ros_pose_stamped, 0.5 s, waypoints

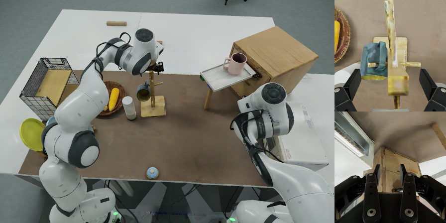R 454 -355 331, 47 -19 -86, 45 89 5, 38. L 657 157 312, 30 5 -95, 15 -99 0, 88. Camera -119 21 1126, 55 3 -83, 5 -100 -1
right_pose: {position: {x: 0.4540, y: -0.3555, z: 0.3311}, orientation: {x: 0.231, y: 0.936, z: -0.039, w: 0.262}}
right_gripper: {position: 0.0376}
left_pose: {position: {x: 0.6572, y: 0.1566, z: 0.3119}, orientation: {x: -0.985, y: -0.074, z: -0.154, w: 0.013}}
left_gripper: {position: 0.0879}

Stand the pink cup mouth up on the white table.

right_gripper: {position: 0.0380}
left_pose: {position: {x: 0.6556, y: 0.1569, z: 0.3127}, orientation: {x: -0.985, y: -0.070, z: -0.154, w: 0.013}}
left_gripper: {position: 0.0280}
